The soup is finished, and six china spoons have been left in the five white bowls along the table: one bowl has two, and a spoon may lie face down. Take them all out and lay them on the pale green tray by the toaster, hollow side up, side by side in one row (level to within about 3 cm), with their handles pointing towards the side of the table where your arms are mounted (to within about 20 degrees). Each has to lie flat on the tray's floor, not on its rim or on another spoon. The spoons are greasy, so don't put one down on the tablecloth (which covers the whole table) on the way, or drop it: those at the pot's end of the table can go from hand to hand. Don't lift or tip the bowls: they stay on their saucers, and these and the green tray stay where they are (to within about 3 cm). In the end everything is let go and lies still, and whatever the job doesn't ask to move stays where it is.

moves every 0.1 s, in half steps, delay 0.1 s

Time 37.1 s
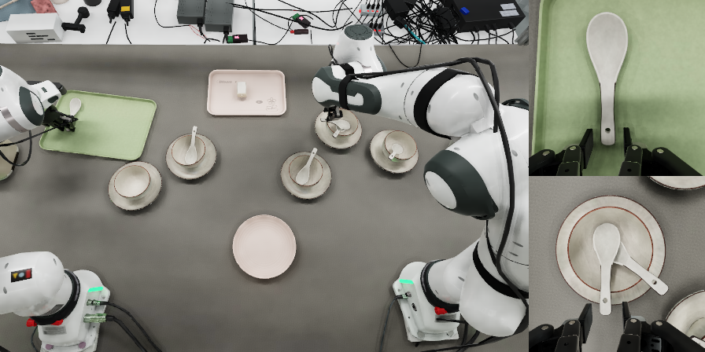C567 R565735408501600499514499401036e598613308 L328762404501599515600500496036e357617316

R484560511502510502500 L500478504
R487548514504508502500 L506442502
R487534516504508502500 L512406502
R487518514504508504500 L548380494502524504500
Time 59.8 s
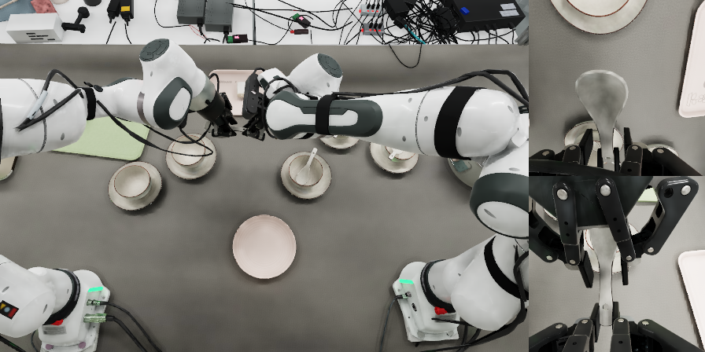C567 R494712377447585503505500600016e604606300 L486709376539592504504493600037e392601289

L496496498
L496496498
L496496498
L496496500
L496498500
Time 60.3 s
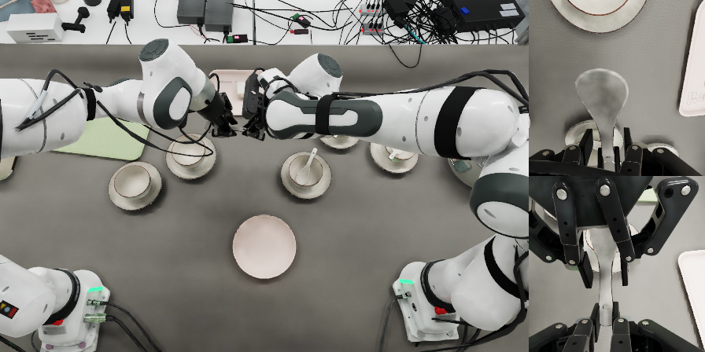C567 R494712377447585503505500600016e604606300 L487709376539592504504494600037e392601289

L496498498
L496498498
L498498498
L498496498
L498496498
L498496498500500500464
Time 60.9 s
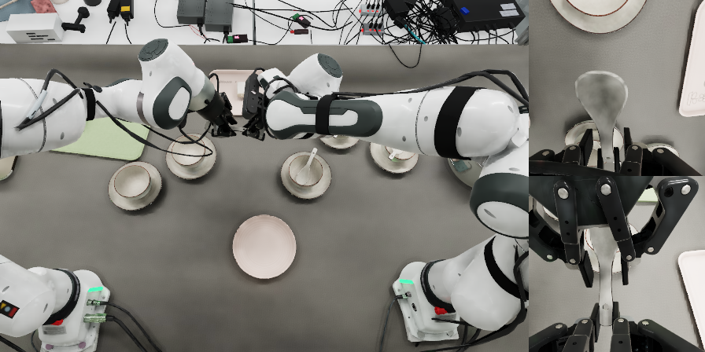C567 R494712377447585503505500600016e604606300 L486709376539592504504494600037e392601289

L496496498500500500464
L496496498500500500465
L496496498500500500481
L496496500500500500484
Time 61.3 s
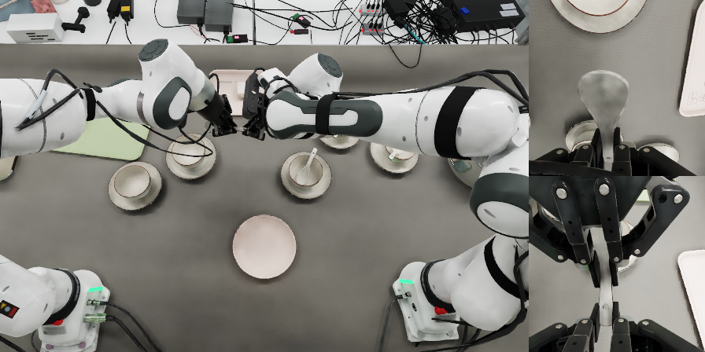C567 R494712377447585503505500600016e604606300 L486709376540592504504494600016e392601289

L496496500500500500484
L496496500500500500484
L496496500
L496496500
L496496500
L496496500
R500500500500498500520 L496496500
R500500500500498500520 L498498498
R500502498500498500520
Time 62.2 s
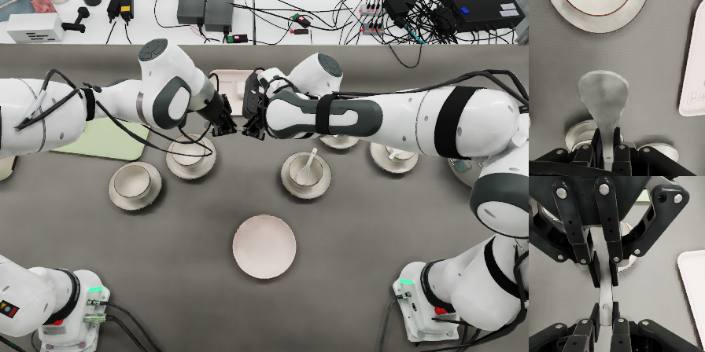C567 R494712377447585503505500600020e604606300 L486709376540592504504493600016e392601289

R500502500500500500512
L502502496
L502502496
L504502496
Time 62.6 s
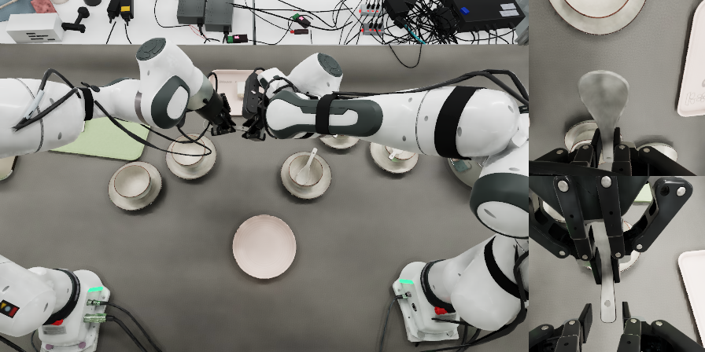C567 R494712377447585503505500600036e604606300 L486709376540592505504493600016e391601288

L504502496
L504502496
L504502496
L504502496
R508490500 L490502498
R514480501 L476502499
R538452499 L438504504
R560426498 L402504506
R602424502484524491500 L361510515500508504490
R640432503469550485500 L337514522502518506490
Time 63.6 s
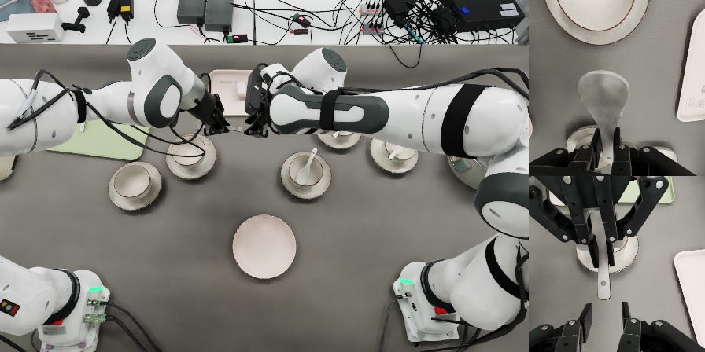C567 R497708379447585503507501600036e606604299 L478710377540592504505494600016e389600287

R660470504457580476500 L329522529502534510490
R660504506451596472500 L332530538502548512490
R652532506451608470500 L340536544499558514490
R640548507453612470500 L344544550499566516490
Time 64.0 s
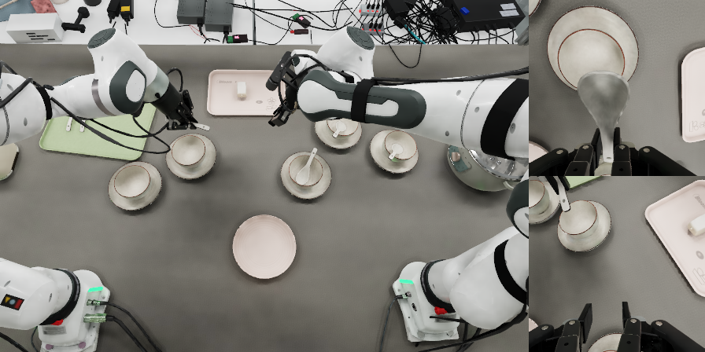C567 R518703382459591502545518587036e614600294 L452713381537593498523493597016e384598286

R636552511457616470500 L346548560499568516490
R634550515461618470500 L347552570497570516490
R633548517469620471500 L347558576495570514490
R631548519473620469500 L345562578494572512490
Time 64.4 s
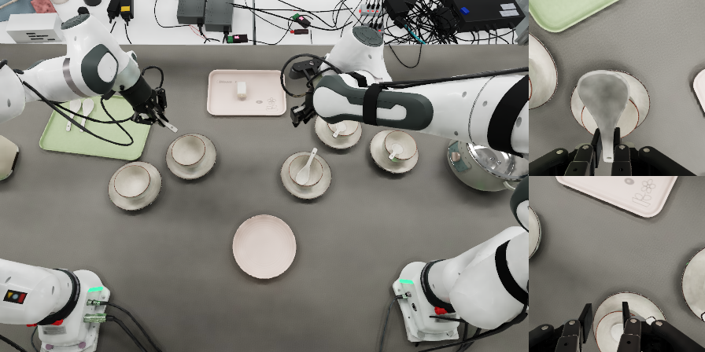C567 R539712385476597501589522540036e616599294 L428718385529595487555495583016e380600291

R629550521479622469500 L343564580490572510490
R625552521483622469500 L341564580490572510490
R619558525491600474500 L339564582488570508490
R613564524495578480500 L339562582486570507490
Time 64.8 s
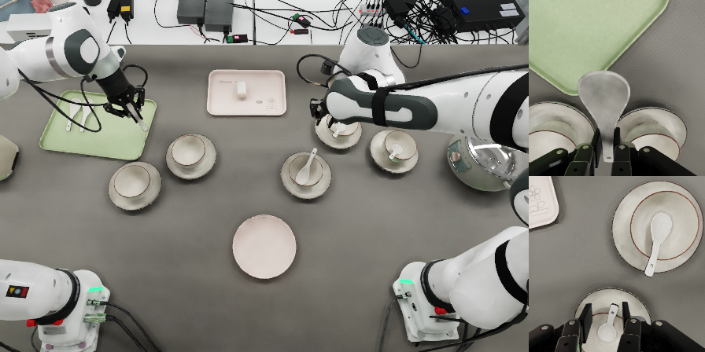C567 R559719389492600501597508477036e618600296 L405724393520595475581498558016e377606304

R589566519496546488500 L335562582484570505490
R569566517498524494500 L333564582484570503490
R540554514502510496500 L333566582482568501490
R518544509 L331568580482566501490
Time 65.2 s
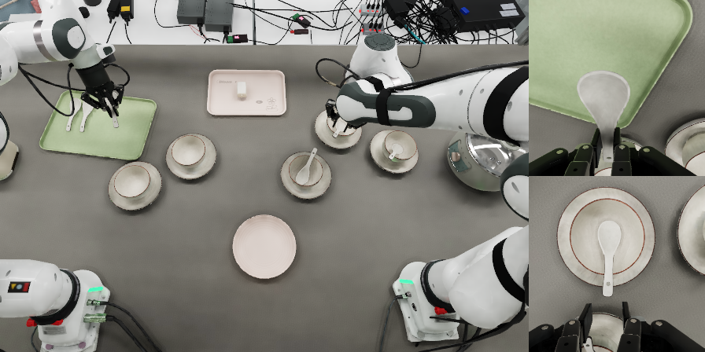C567 R573728392500600498588500453036e617601299 L382731400511592463597499526016e372617317

R502528504 L345588574484552503490
R496514504 L361606571486540503490
R496506504 L400618556490524508490
R496502502 L430624543494514510490
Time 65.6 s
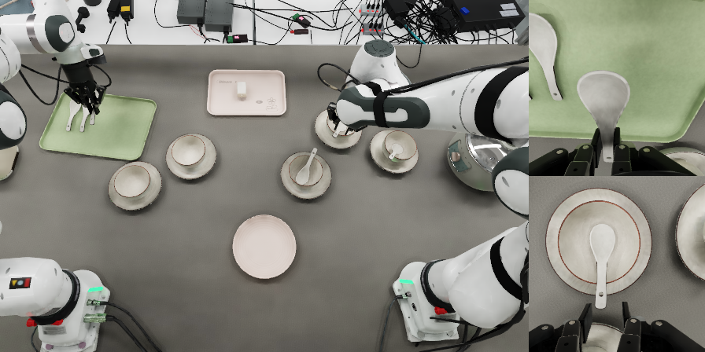C567 R575732392500600498588499452036e616602301 L361741408504589456600496501016e366631329

R496502502 L457606532496508512490
R496502502 L471586525500508512490
R496502502 L475560525502506512490
R496502502 L477544523502506512490
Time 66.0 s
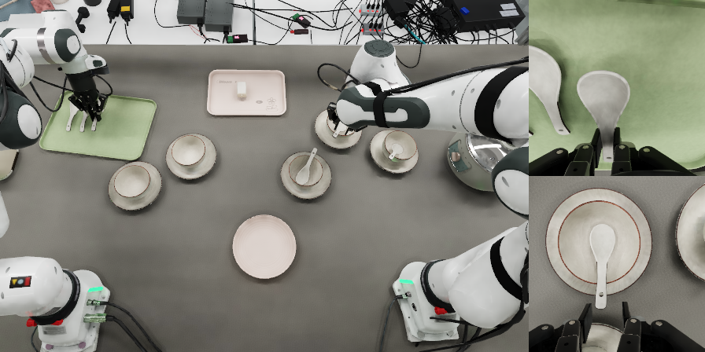C567 R574732392500600499588499452036e616602301 L357755410504588453600495498016e364643335

R496502500 L477530521502506512490
L477524519502506512490
L477522517502506512490
L477522517502506512490
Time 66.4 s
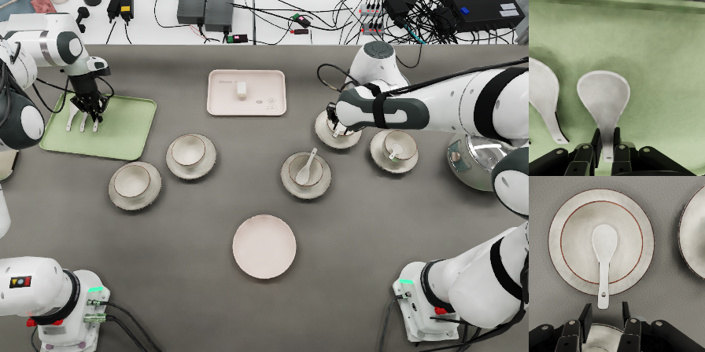C567 R574732392500600500588500452036e616602301 L357757410504588453600494498016e364645336

L477522515502504512490
R504498502 L477522515502504512490
R504498502 L477522515502504512490
L477522515502504512490
L477522515502504512490
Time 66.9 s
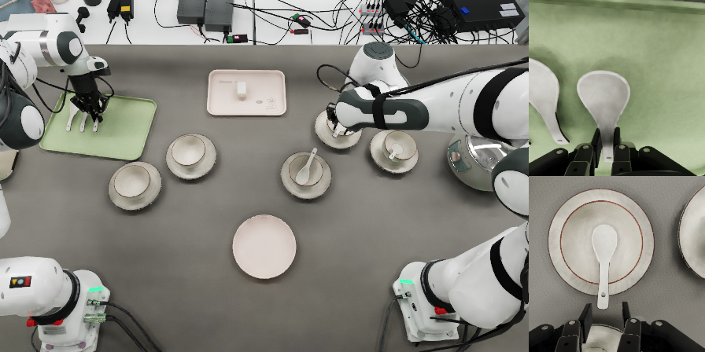C567 R574733392500600500588500452036e616602301 L356757411504588453600495497016e364645336

L481520513500504512490
L490516512500502508490
L496508508500500506490
L498502504
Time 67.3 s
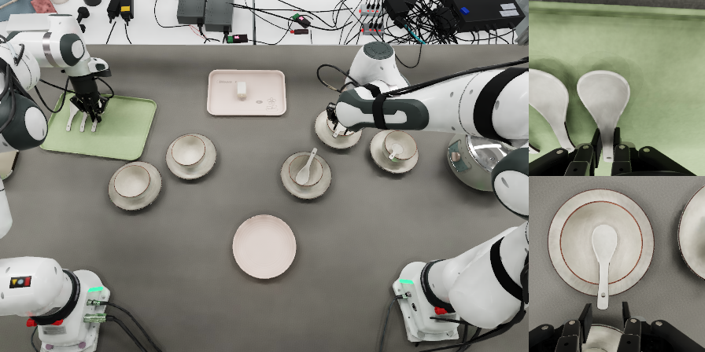C567 R574733392500600500588500452036e616602301 L354760412500589454600497495016e364647336

L498498502
L498496500
hold
hold
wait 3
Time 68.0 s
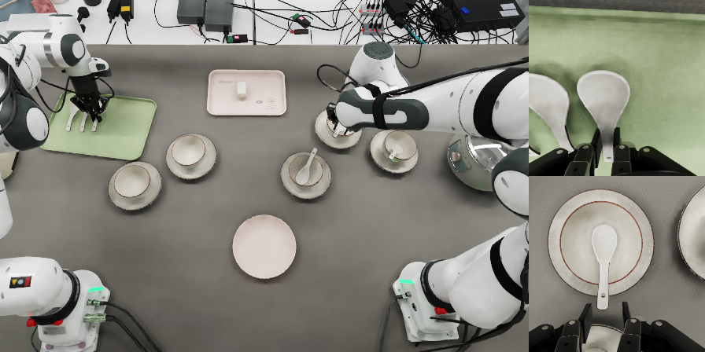C567 R574733392500600500588500452036e616602301 L354760412500589454600498495016e364648337

hold
hold
hold
hold
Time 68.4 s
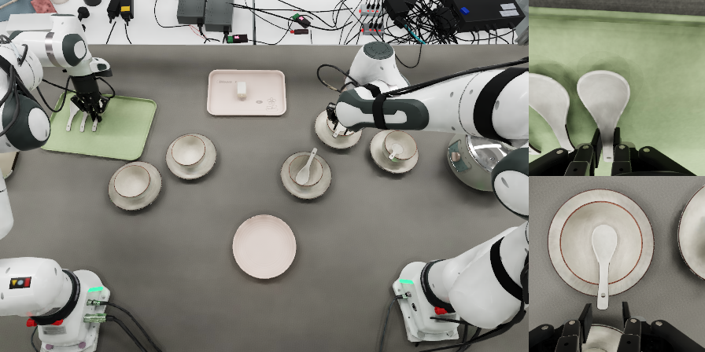C567 R574733392500600500588500452036e616602301 L354760413498589454600500495016e365648337

hold
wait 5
R496508500 L500502500500500500520
R494518500 L500504500500500500520
R488538500 L500504500500500500520
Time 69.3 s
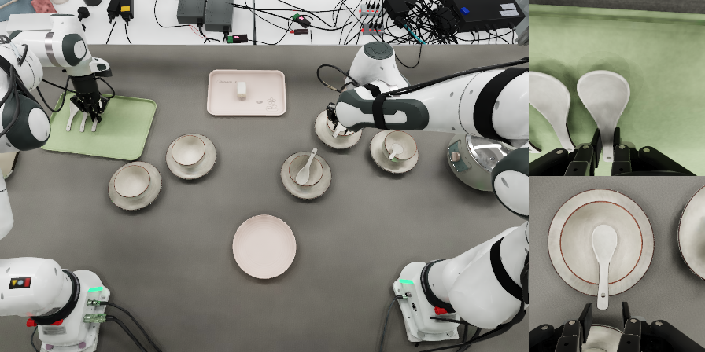C567 R574733392500600500588500452036e616602301 L354760412498589454600500496021e365648337

R486558501500502502500 L500504500500500500511
R486568501 L500492500
R486574501 L500478500
R486562499 L500444500
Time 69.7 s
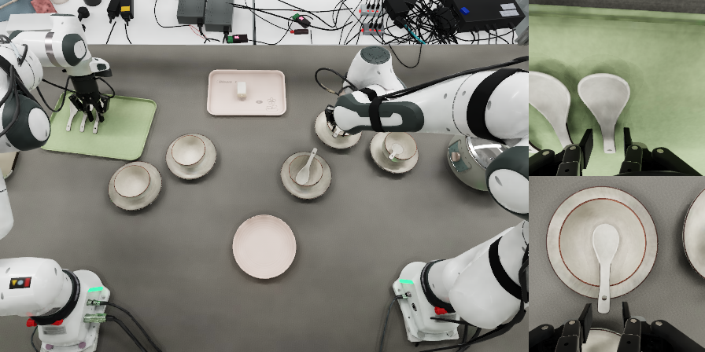C567 R573737392501600501588500452036e614603303 L354759412498588453600500496036e365647337

R486548499498504502500 L500412500
R486532499498506504500 L500398500
R486522499498506504500 L500394498
R486516499498506504500 L502418496
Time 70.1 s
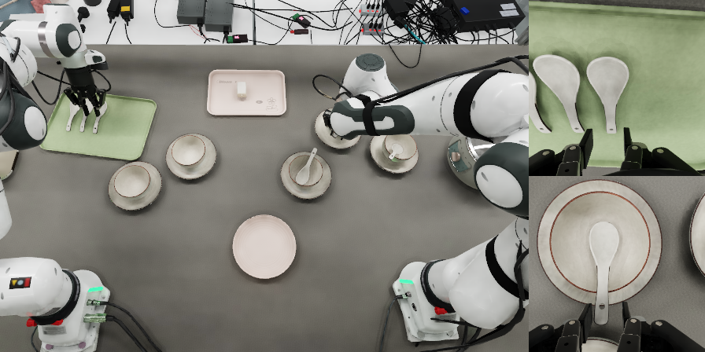C567 R573742392502600501588499453036e612605305 L354749413498588453600500496036e365644335

R486516499498506504500 L502444494
R486516499498506504500 L502474492
R486516499498506504500 L502492492
R486516499498506504500 L502502492
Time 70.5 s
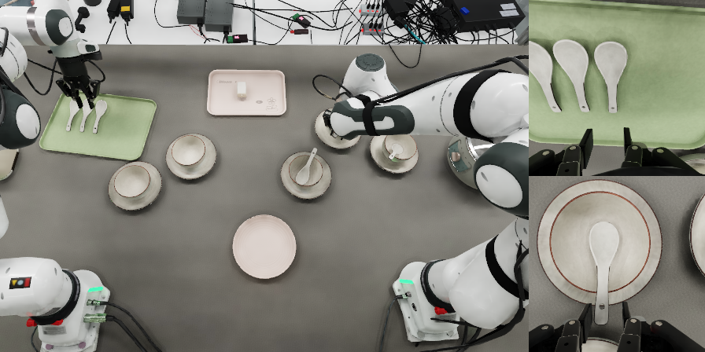C567 R573742392502600501588499453036e612605305 L353740413498589454600500496036e365640334

R486516499498506504500 L502502492
R490514502498504504500 L502502492
R494510504 L502502492
R496504506 L502502492
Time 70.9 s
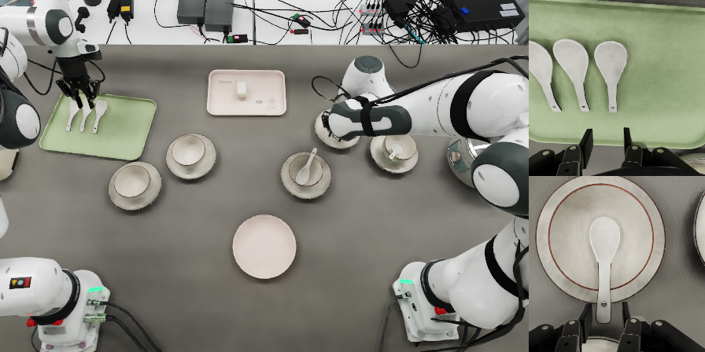C567 R572743392501600500587499451036e611605306 L353740413498589454600500496036e365640334

R498500506 L502502494
R498500506 L502502494
R498500506 L502500496
R498500504
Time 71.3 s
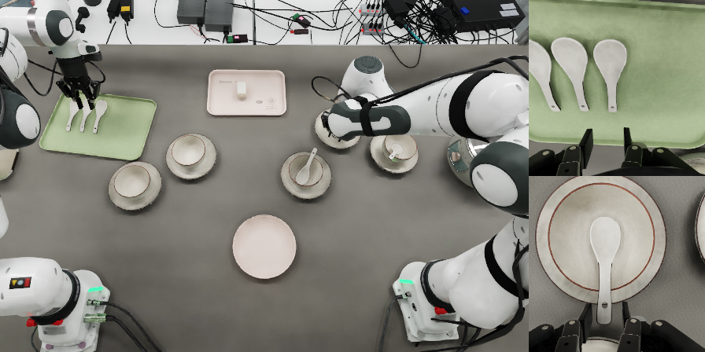C567 R572744392501600500587499451036e611606306 L353740413498588453600500496036e365640334

R498500504
R498500504
R498500504
R498500504
R498502504
R500502504
hold
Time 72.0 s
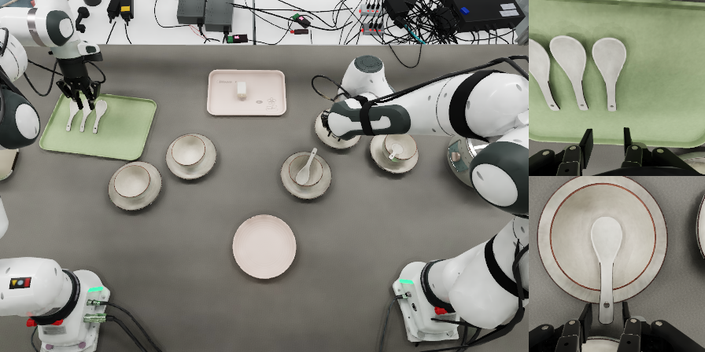C567 R572743392500600500587500450036e611606306 L354740412498588453600500496036e366639333

hold
hold
hold
hold
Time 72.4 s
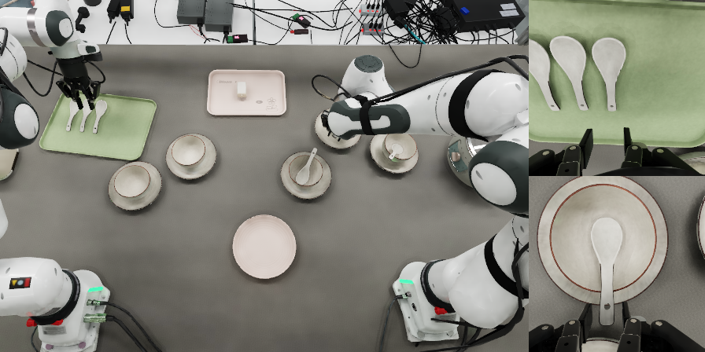C567 R572744392500600500587500450036e611606306 L354740412498589454600500496036e366639333

hold
hold
R500500498500498500464 L512494496
R500500498500498500464 L524490493
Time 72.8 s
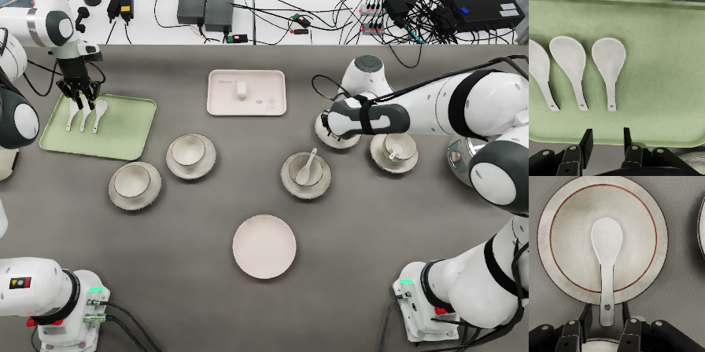C567 R572744393500600500587500450035e611606307 L354740412498589454600500496036e366638333

R500500498500498500465 L561474482502492502500
R502500498500498500480 L595460470504484502500
R502486498500500500484 L632442457510464506500
R502472498500500500484 L656430446514446509500
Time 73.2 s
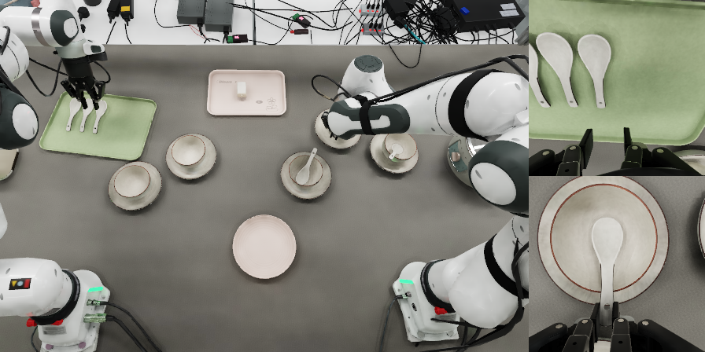C567 R572744392500600500587500450016e611606306 L361738411498589455600501498036e368634331

R502430498500498500484 L665424436516434509500
R502390496 L665422428516426507500
R486352489502468510490 L661424426514424505500
R473328481505436520490 L657426426512422504500
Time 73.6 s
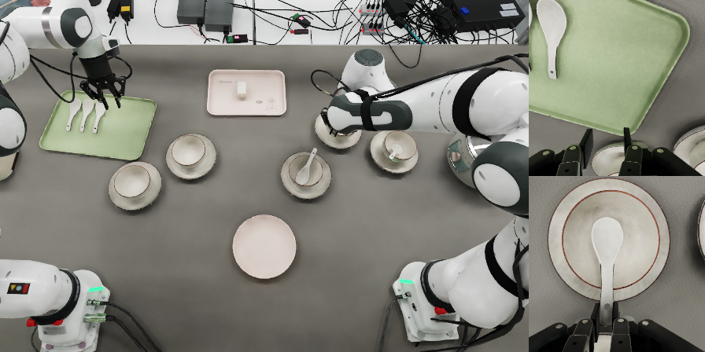C567 R570738394499600500588501452016e612605305 L386727405506593463596505527036e375620320

R441350470511404530490 L657428430510420502500
R416380457515386537490 L659430434510420500500
R400428452523380535490 L659430436508420498500
R428468457519410525490 L610450452504442498500
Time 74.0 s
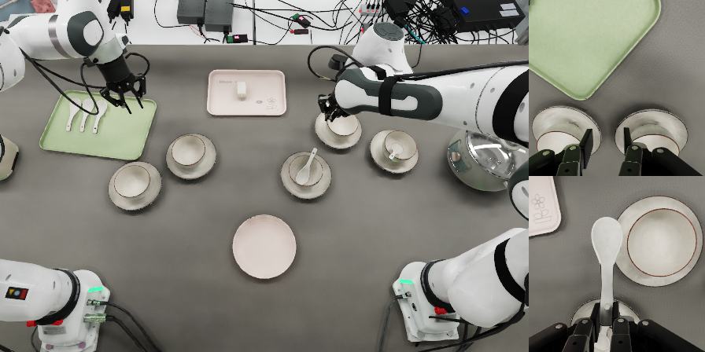C567 R559717393483598501598518497016e619600297 L409717396515595473580504560036e379608306

R426490459523414523490 L610448454502442496500
R453498470519440517490 L571466473500456494500
R439496472527428521490 L595458472500446492500
R457496480523446517490 L571468481500460494500
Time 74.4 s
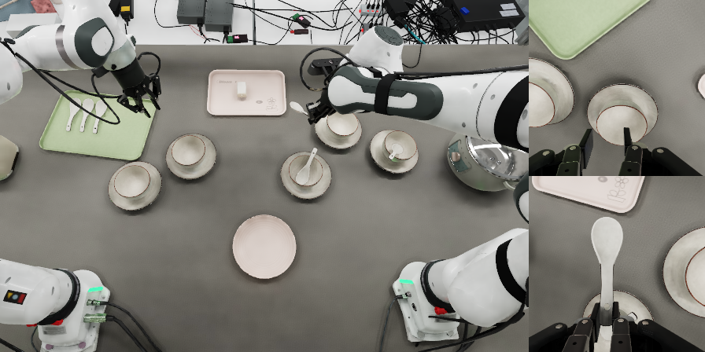C567 R546714389469595500587528541016e619599295 L425710390521596480562502578036e381602295

R439494478531432521490 L599454472500450492500
R453498482525448517490 L577462479500462494500
R435498479535436519490 L603450470498450490500
R451502484529450515490 L575460477498462492500
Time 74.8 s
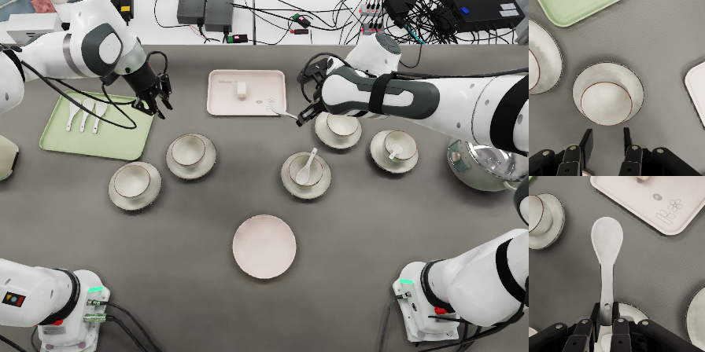C567 R536713386458591501565529570016e618599295 L436706386526596486546501589036e382599290

R435502481537438519490 L599450470498450490500
R451504484531450515490 L573460479498460492500
R431502483541438518490 L603454472496454488500
R446502488534454513490 L577466479496466490500
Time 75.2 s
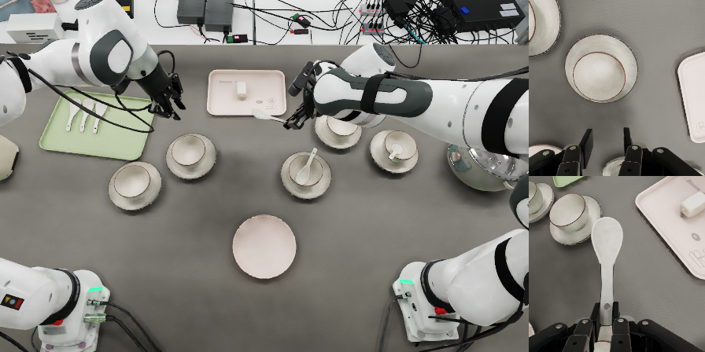C567 R525712383448586501538522590016e616600295 L448701383530595492529499596036e383598284

R425498485543442518490 L605460472494458488500
R438498490533456515490 L579468481494466490500
R412496489528466511490 L601478480494472490500
R392498486518480507490 L617488481496476492500
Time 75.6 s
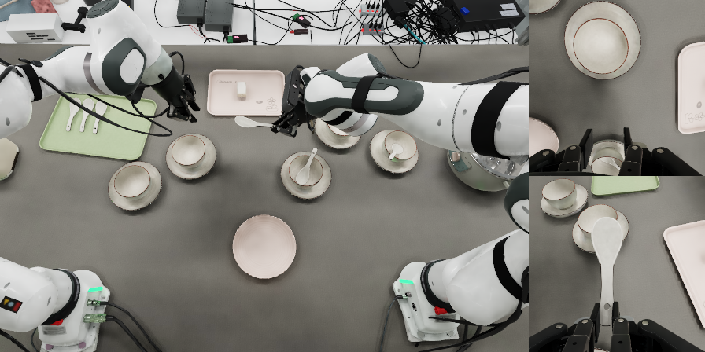C567 R515712380440580502512507599016e614601297 L461697379533594497514499599036e384597281

R384496486512490502490 L621504489496482492500
R386498486508494502490 L618520497494486494500
R414502491 L590526507494492494500
R440504498 L567526521494492496500
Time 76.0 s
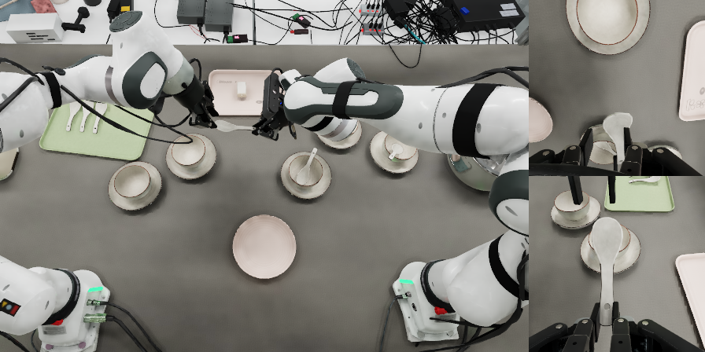C567 R500711377437578502504501600016e609603299 L475697374535593499508498600036e386597281

R470504505 L545514528494492496500
R488502506500504496490 L533504527494492498500
R496500506502504494490 L527496523496494498500
R500500504502504494490 L525492521496494498500
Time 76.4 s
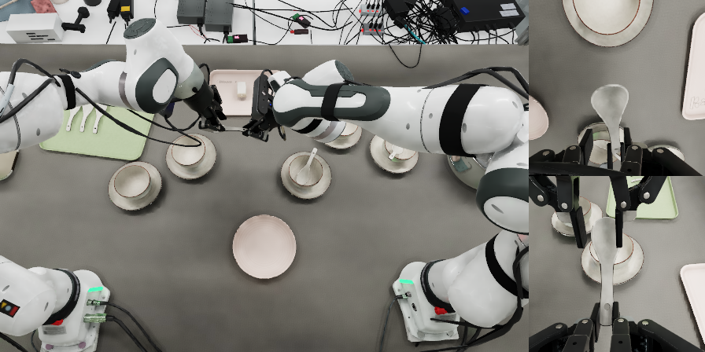C567 R494712376436577501503501600016e606605301 L479701375536593498508499600036e389599284

R500500502502504494490 L523492517496494498500
R502502502502502494490 L521494517496494498500
R502502500502502494490 L521494517496494498500
R500502500502502494490 L521494517496494498500
R502502500502502494490 L521494517496494498500
R500502500502502494490 L521494517496494498500
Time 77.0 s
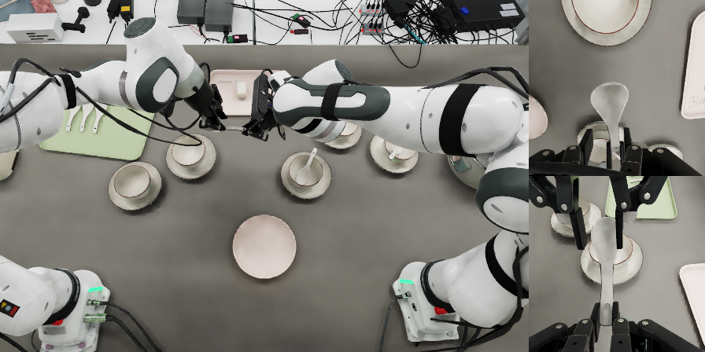C567 R494711377436577502504501600016e606605301 L479700375536593499507498600036e389599285

R502502500502502494490 L519496515496496498500
R500502500502502494490 L516500511
R502502500502502494490 L510502504
R502502500502502494490 L504502500
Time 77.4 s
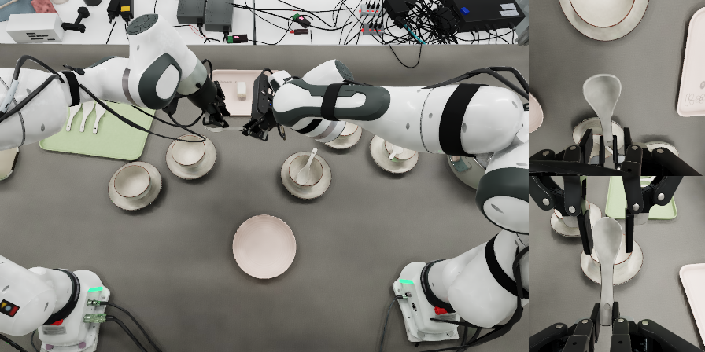C567 R494711377436577502504501600016e606605301 L482700377537593499505499600036e389600286

R502502500502502494490
R500502500502502494490 L500498496
R500502500502502494490
R500502500502502494490
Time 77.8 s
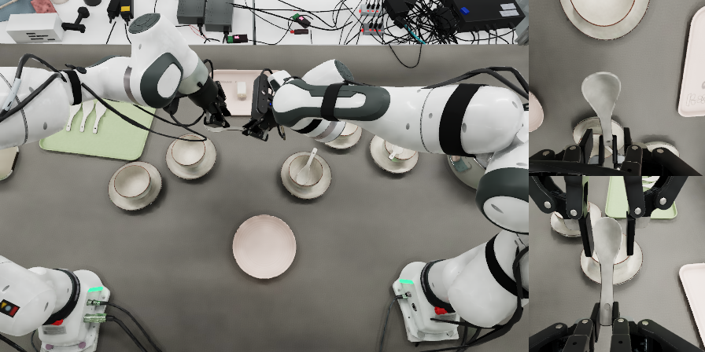C567 R494711377437577502504501600016e606605301 L482700377537593498505500600036e390600287

hold
hold
hold
hold
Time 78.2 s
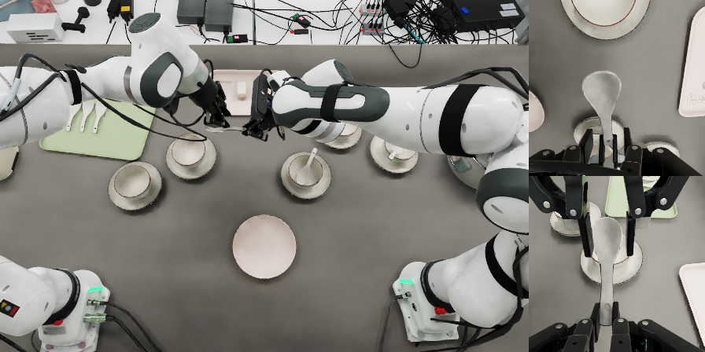C567 R494711377437578502504501600016e606605301 L482700377537593498505500600036e390600287

hold
hold
hold
R504502502
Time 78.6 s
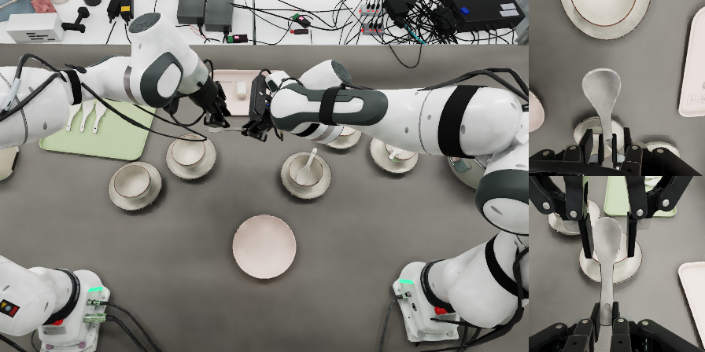C567 R494711377438579503504500600016e605605301 L482700377537593498505500600036e390600287

R504500502
L502508498496500500500
L506518498492498500500
L512534496484498499500
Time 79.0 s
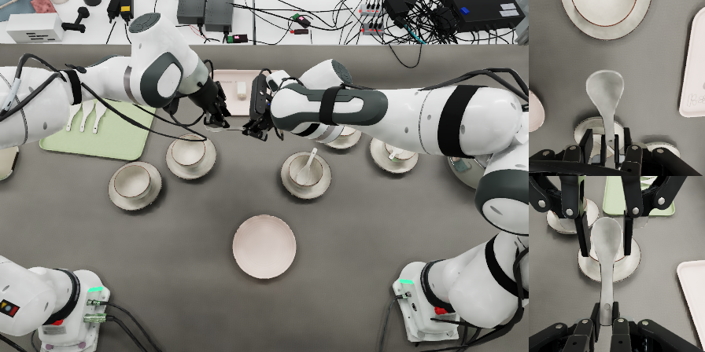C567 R494712377439579503505500600016e605605301 L482700377537593497505501600036e390600288

L520546499478498499500
L524548503480498499500
L526544507484498497500
L522532507488498496500
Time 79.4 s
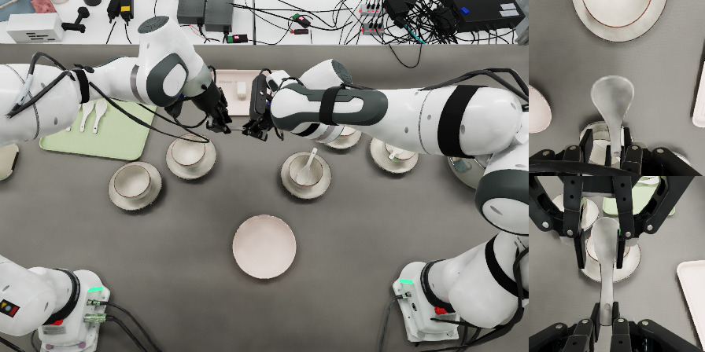C567 R494712377439579503505500600016e605605301 L483706375535593490505509599036e392602291

L520520505492498496500
L516508503496498496500
L512500500
L510496500
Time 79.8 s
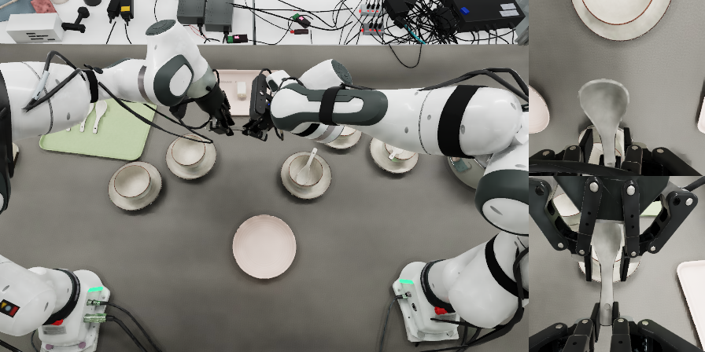C567 R494712377439579503505500600016e605605301 L484710376535593487504512599036e393604295

L510496500
L510496500
L508498498
L508498498
L508498498
L506498500
L506498500
L506498500
L506500500
L506500500
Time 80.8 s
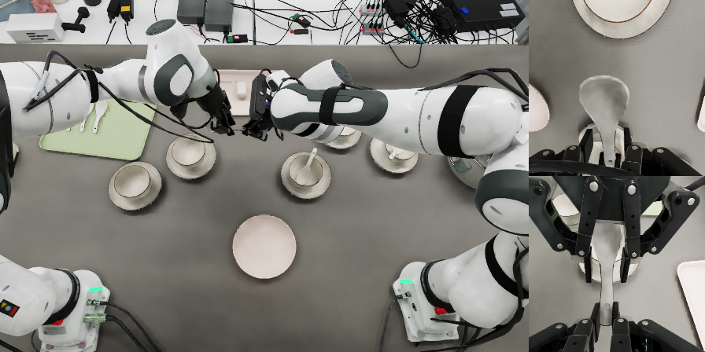C567 R494712377439579503505500600016e605605301 L485709376536592487504512599036e394604295

L504500500
L504500500
L504500500
L504500500
L504500500
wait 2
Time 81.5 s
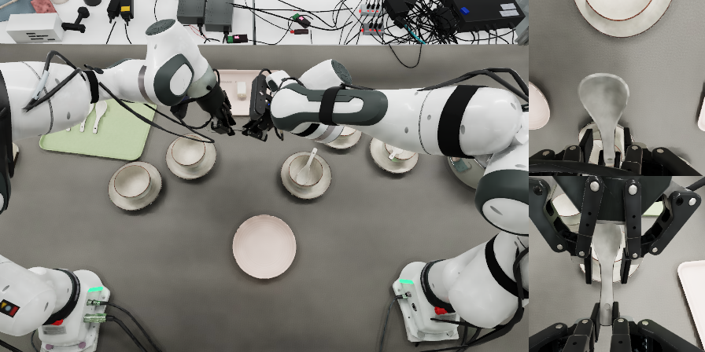C567 R494712377439579503505500600016e605605301 L485709376536592487503513599036e394604295

hold
hold
L502502502500502500464
L502502502500502500464
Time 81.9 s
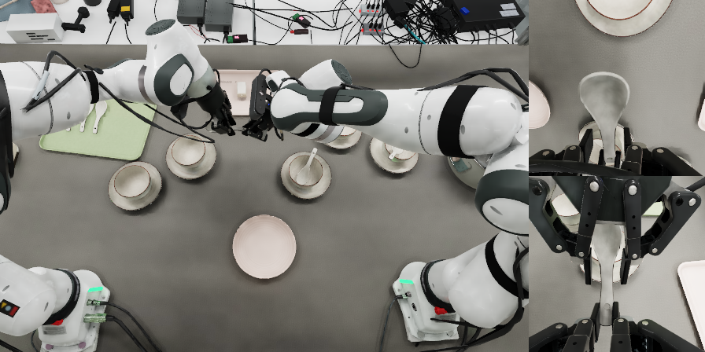C567 R494712377439579503505500600016e605605301 L486709376537592487503513599036e394604295

L500502502500502500465
L500502500500502500481
L500502500500502500484
L500502500500502500484
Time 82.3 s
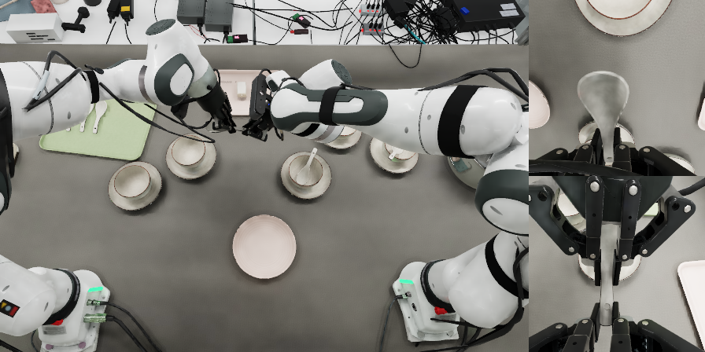C567 R494712377439579503505500600016e605605301 L486709376537592487503513599017e394604295

L500502500500502500484
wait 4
R500500498500500500520
R500500498500500500520
R500500498500500500520
R500500500500500500512
